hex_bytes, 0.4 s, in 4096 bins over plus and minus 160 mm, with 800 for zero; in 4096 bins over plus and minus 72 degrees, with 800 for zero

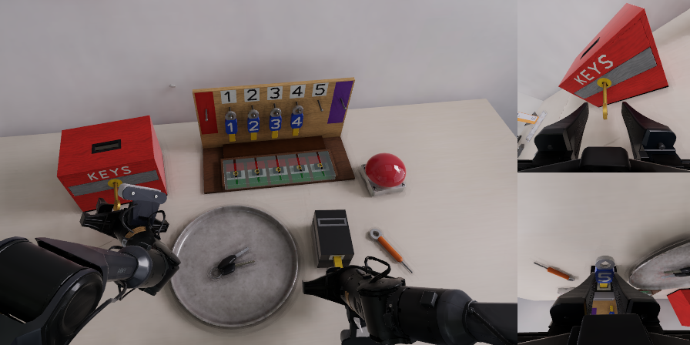R 153 638 248, -1 86 51, -100 0 -3, 28. L -292 623 395, -58 34 74, 72 64 27, 58. Camera 698, 0 79 61, 100 0 0

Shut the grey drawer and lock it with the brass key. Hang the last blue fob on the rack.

79F80A8358007FF800FFF80080080080080080069E
